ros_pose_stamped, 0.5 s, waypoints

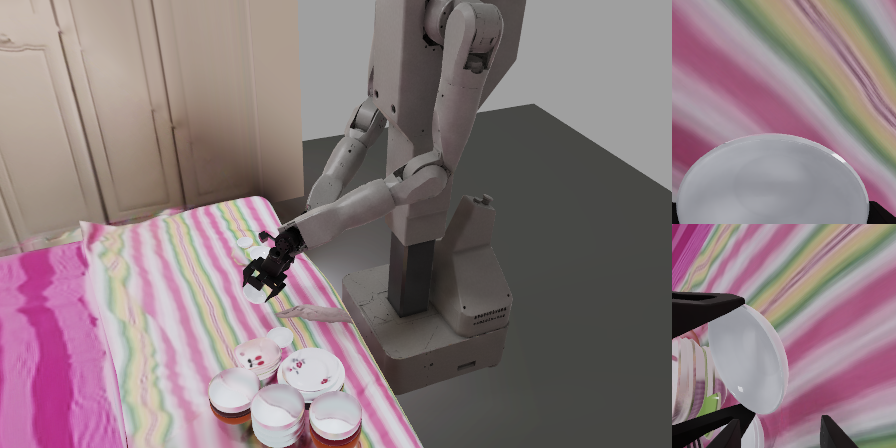R 553 98 108, 78 43 -46, -12 -62 -77, 35. L 608 149 101, 48 -13 -87, 62 -65 44, 78. Base. Camera 892 1557 1315, -30 -77 -56, -93 36 0
right_pose: {position: {x: 0.5527, y: 0.0983, z: 0.1078}, orientation: {x: -0.821, y: 0.235, z: -0.368, w: 0.366}}
right_gripper: {position: 0.0346}
left_pose: {position: {x: 0.6078, y: 0.1490, z: 0.1005}, orientation: {x: 0.885, y: 0.385, z: 0.204, w: 0.161}}
left_gripper: {position: 0.0781}
base: {forward: 0.0000, left: 0.0000, turn_left: 0.000}

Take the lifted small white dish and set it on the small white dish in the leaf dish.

right_pose: {position: {x: 0.5683, y: 0.1071, z: 0.0932}, orientation: {x: -0.821, y: 0.232, z: -0.372, w: 0.367}}
right_gripper: {position: 0.0363}
left_pose: {position: {x: 0.6082, y: 0.1491, z: 0.1012}, orientation: {x: 0.885, y: 0.385, z: 0.204, w: 0.162}}
left_gripper: {position: 0.0732}
